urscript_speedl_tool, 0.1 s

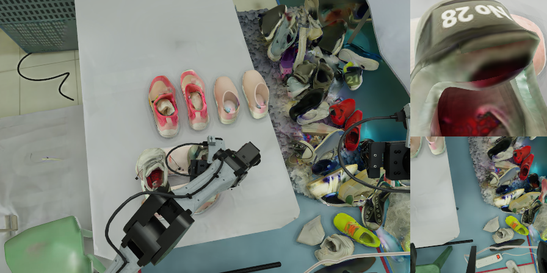R 370 633 206, -4 88 47, 100 1 7, 98. L -10 977 263, -40 86 32, 91 40 9, 74. Camera 1052, 0 93 36, 100 0 0

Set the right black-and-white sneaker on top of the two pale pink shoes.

speedl(in_tool([0.000, 0.000, 0.000, 0.00, 0.00, 0.00]), a=5) # right
rq_move(0) # right
speedl(in_tool([0.006, 0.001, 0.003, 0.00, 0.00, 0.00]), a=5) # left
rq_move(0) # left
